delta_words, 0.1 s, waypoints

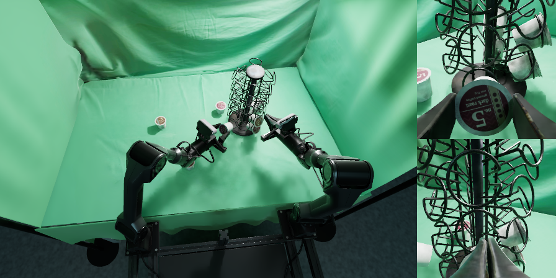R 223 813 544, -51 16 84, 85 0 52, 0. L 51 902 543, 71 19 68, 69 -2 -72, 49. Camera 991, -1 87 49, 100 1 0

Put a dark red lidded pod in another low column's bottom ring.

R right 1 tipaway 0 L right 3 down 3 away 13 cw 1 close 6
